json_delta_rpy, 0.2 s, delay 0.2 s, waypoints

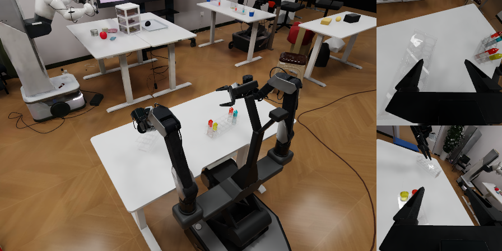R 344 -124 228, 45 88 -14, 82 -35 45, 93. L 432 237 130, 47 -71 -52, -65 -68 34, 94. Camera -539 693 995, 64 -43 -64, -56 -83 0

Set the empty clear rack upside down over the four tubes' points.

{"right": {"position": {"x": 15.1, "y": 11.5, "z": 14.7}, "rotation": {"roll": -1.9, "pitch": -6.2, "yaw": 8.6}, "grip": 0.99}, "left": {"position": {"x": 13.4, "y": 23.7, "z": -14.0}, "rotation": {"roll": 7.8, "pitch": -1.9, "yaw": -4.1}, "grip": 1.00}}
